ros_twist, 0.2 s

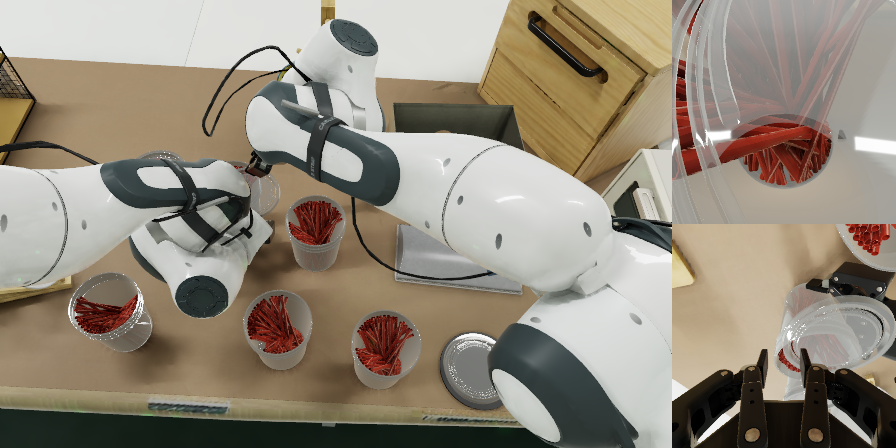R 569 145 144, 9 46 -88, -98 19 0, 36. L 527 186 11, 77 5 -64, 5 -100 -1, 85. Camera 2 6 857, 53 -1 -85, 3 -100 4

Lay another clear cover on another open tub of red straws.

right_twist: {linear: {x: -0.001, y: 0.000, z: -0.035}, angular: {x: 0.00, y: 0.00, z: 0.00}}
right_gripper: {position: 0.035}
left_twist: {linear: {x: 0.000, y: 0.000, z: 0.000}, angular: {x: 0.00, y: 0.00, z: 0.00}}
left_gripper: {position: 0.046}
